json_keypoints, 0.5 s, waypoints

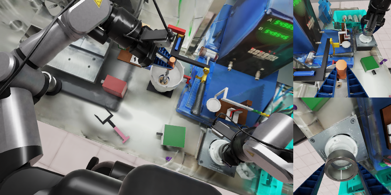R 262 -288 162, -7 -14 -99, 90 -43 -1, 68. L 452 28 298, -1 -86 -51, -100 1 0, 18. Camera 159 44 882, 26 3 -96, 33 -94 6
{"right": {"points": [270.3, -271.4, 280.7, 222.1, -268.7, 162.3, 301.6, -306.4, 161.8]}, "left": {"points": [453.2, 131.3, 359.0, 433.1, 28.1, 298.1, 471.0, 27.8, 298.0]}}

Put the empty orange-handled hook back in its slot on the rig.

{"right": {"points": [271.3, -271.6, 274.6, 230.9, -272.1, 156.3, 294.1, -302.4, 155.6]}, "left": {"points": [457.6, 129.7, 353.6, 446.8, 26.8, 292.0, 466.8, 26.8, 291.8]}}
